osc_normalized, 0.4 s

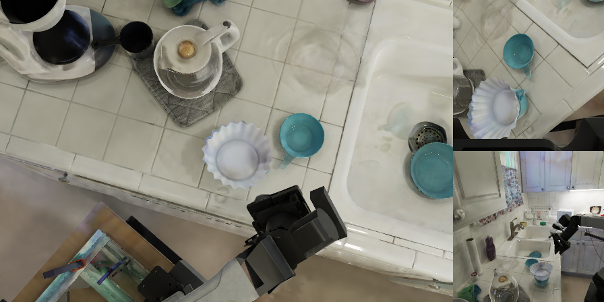R 261 1 178, 52 27 -81, -25 -86 -44, 46. Camera 148 -1 1252, 14 12 -98, 66 -75 0

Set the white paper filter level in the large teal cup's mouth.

[-0.005, -0.002, -0.002, 0.000, 0.004, -0.002, -0.24]
